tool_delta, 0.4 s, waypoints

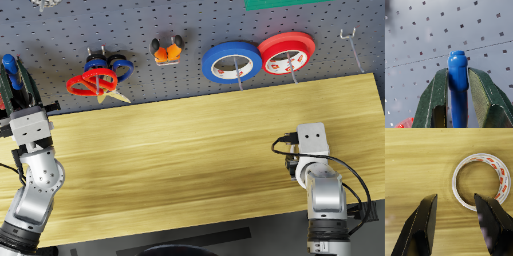R 217 989 231, -5 86 52, 100 0 9, 37. L -272 698 298, -26 -41 87, 91 21 37, 19. Camera 1060, 0 96 28, 100 0 0

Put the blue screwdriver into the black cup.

R500500500500500500500 L473494488502502501481
